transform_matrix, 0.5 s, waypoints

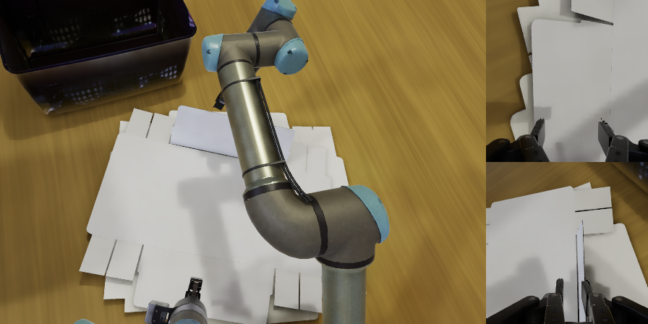R 756 -140 232, -23 38 -90, 92 -21 -32, 23. L 252 -53 112, 37 -9 -93, 90 -23 38, 62. Camera 136 -5 1114, 43 -18 -88, -8 -98 16
right matrix: 0.307 0.924 -0.230 0.756 0.904 -0.206 0.376 -0.140 0.299 -0.323 -0.898 0.232; gripper: 0.023
left matrix: 0.243 0.897 0.369 0.252 0.970 -0.226 -0.088 -0.053 0.004 0.379 -0.925 0.112; gripper: 0.062

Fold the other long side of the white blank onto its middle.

right matrix: 0.284 0.927 -0.244 0.752 0.920 -0.192 0.341 -0.172 0.269 -0.321 -0.908 0.225; gripper: 0.034
left matrix: 0.219 0.915 0.340 0.242 0.976 -0.207 -0.071 -0.073 0.005 0.347 -0.938 0.094
